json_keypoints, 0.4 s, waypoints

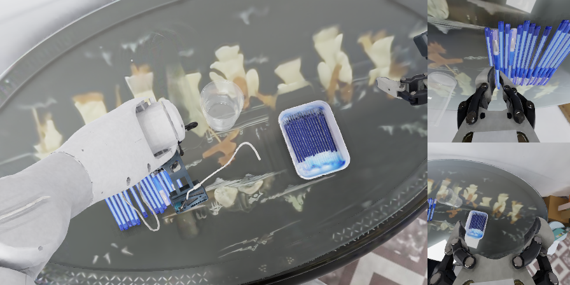R 458 -343 273, 79 22 -57, 28 -96 2, 126. L 432 105 33, 0 0 -100, -26 96 0, 7. Camera 171 56 1029, 28 -6 -96, -22 -98 0
{"right": {"points": [362.9, -368.9, 340.7, 437.5, -272.4, 271.1, 478.7, -412.6, 274.3]}, "left": {"points": [432.8, 105.2, 152.9, 428.8, 118.1, 32.9, 435.9, 92.1, 32.9]}}

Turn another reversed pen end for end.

{"left": {"points": [431.5, 105.1, 155.7, 428.9, 114.5, 35.7, 435.6, 95.6, 35.7]}}
